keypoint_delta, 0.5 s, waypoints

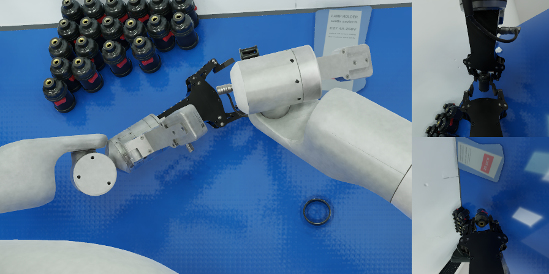R -82 758 474, -19 82 54, 12 56 -82, 39. L -109 779 481, 79 16 60, 42 56 -71, 57. Camera 861, -17 88 44, 98 19 0

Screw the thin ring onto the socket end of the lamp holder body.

R515475464498521467497477533 L488486455510507464515523488
